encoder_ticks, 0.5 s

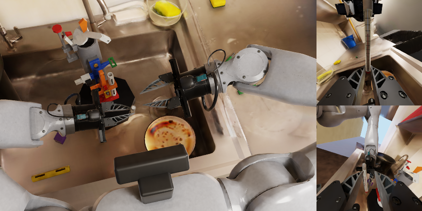R joints 57 -21 -71 -127 69 -25 35, 289 -27 415, 3 97 -24, 94 5 33, 26. L joints -37 -55 83 -117 -53 -54 5, 318 16 295, 8 -96 -25, -93 2 -37, 11. Camera -71 19 1115, 43 -9 -90, -21 -98 0
2700,1810,1235,601,2834,1763,2445,26,1625,1426,2991,712,1442,1437,2110,11

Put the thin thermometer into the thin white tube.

2700,1810,1235,601,2834,1763,2445,26,1642,1488,2950,714,1386,1486,2040,0
